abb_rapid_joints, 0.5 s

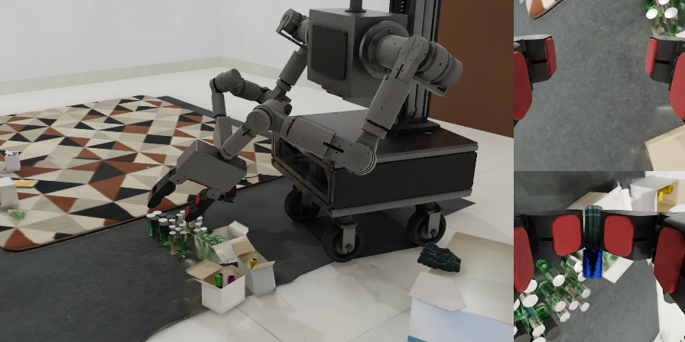R joints 120 -82 58 89 51 -82 45, 401 -91 164, 9 63 -77, 10 76 64, 2. L joints -118 -87 133 -88 -27 62 52, 639 59 234, 44 -55 -71, -85 0 -52, 106. Camera 941 1679 947, -32 -88 -34, -94 34 0
T_ROB_R: MoveAbsJ [120.2,-82.4,57.6,89.1,51.2,-82.3,45.0], vmax, fine, tool0;
T_ROB_R: g_MoveTo 2.3;
T_ROB_L: MoveAbsJ [-118.3,-87.1,133.0,-87.8,-26.5,62.1,52.2], vmax, fine, tool0;
T_ROB_L: g_MoveTo 106.0;

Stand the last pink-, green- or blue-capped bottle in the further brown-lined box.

T_ROB_R: MoveAbsJ [121.6,-82.1,56.4,85.8,54.8,-79.0,30.3], vmax, fine, tool0;
T_ROB_R: g_MoveTo 0.0;
T_ROB_L: MoveAbsJ [-120.4,-89.7,130.9,-91.1,-26.4,73.1,38.4], vmax, fine, tool0;
T_ROB_L: g_MoveTo 105.6;
